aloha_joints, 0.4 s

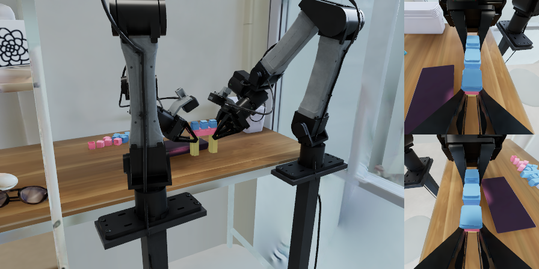R joints 10 79 30 -20 -51 -62, 214 -58 73, 9 81 -58, 99 -12 -1, 19. L joints -18 93 43 -27 53 71, 224 15 73, -11 -81 -58, -99 12 1, 19. Camera -516 413 370, 82 -48 -32, -50 -86 0
[-0.314, 1.617, 0.755, -0.464, 0.923, 1.248, 0.19, 0.182, 1.371, 0.524, -0.347, -0.888, -1.087, 0.19]

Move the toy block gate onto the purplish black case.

[-0.243, 1.661, 0.919, -0.652, 0.962, 1.354, 0.13, 0.204, 1.404, 0.693, -0.447, -0.891, -1.063, 0.12]
